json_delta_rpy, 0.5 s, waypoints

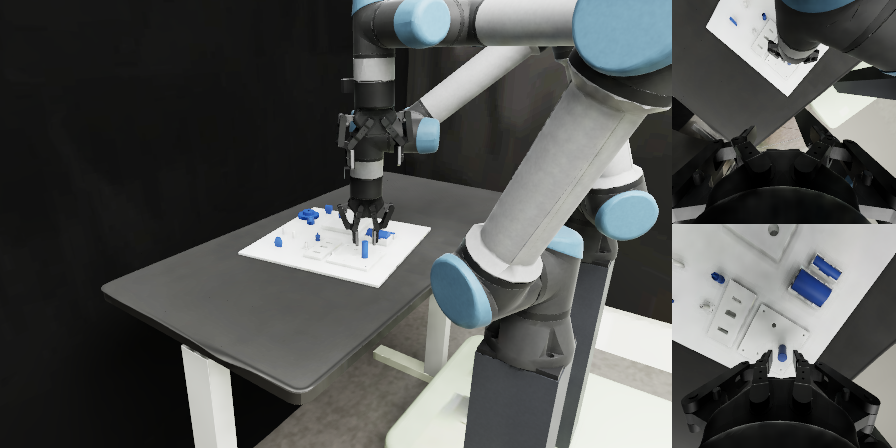R 421 129 65, -1 0 -100, -78 -62 1, 33. L 326 254 288, -4 1 -100, -67 -74 2, 85. Camera -154 1055 527, 54 -76 -37, -81 -58 0

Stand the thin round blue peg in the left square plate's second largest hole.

{"right": {"position": {"x": 149.0, "y": -132.6, "z": 16.1}, "rotation": {"roll": 0.0, "pitch": -0.2, "yaw": 17.2}}, "left": {"position": {"x": 0.0, "y": 0.0, "z": -0.1}}}
